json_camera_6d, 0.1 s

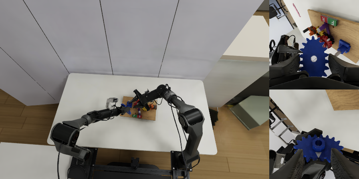R -9 96 995, -80 39 46, 55 78 29, 38. L -60 127 1006, 80 -14 58, -58 10 81, 61. Camera 1091, 1 -49 -87
{"right": {"position": [-0.009, 0.096, 0.995], "rotation": [0.245, -0.481, 0.842, 0.552, 0.783, 0.287], "gripper": 0.038}, "left": {"position": [-0.060, 0.127, 1.006], "rotation": [0.168, 0.986, 0.000, -0.576, 0.098, 0.812], "gripper": 0.061}}

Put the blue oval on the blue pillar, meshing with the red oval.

{"right": {"position": [-0.015, 0.101, 0.999], "rotation": [0.246, -0.469, 0.848, 0.555, 0.785, 0.274], "gripper": 0.038}, "left": {"position": [-0.060, 0.127, 1.006], "rotation": [0.167, 0.986, 0.000, -0.576, 0.097, 0.812], "gripper": 0.020}}
